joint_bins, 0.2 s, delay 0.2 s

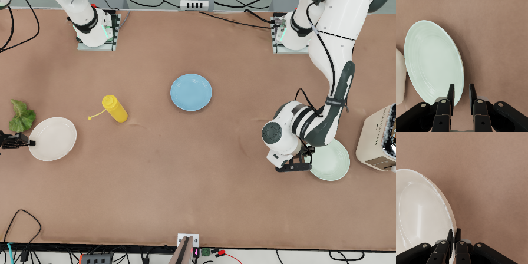R joints -23 41 0 -89 24 110 -50, 605 -678 76, -12 47 -87, 22 -85 -49, 7. L joints -15 40 -1 -96 42 117 -42, 635 472 66, 1 60 -80, -1 -80 -60, 23. Camera 868 33 1051, -32 0 -95, -1 100 0

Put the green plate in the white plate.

133 126 133 123 129 134 135 0 129 132 130 127 130 134 127 68
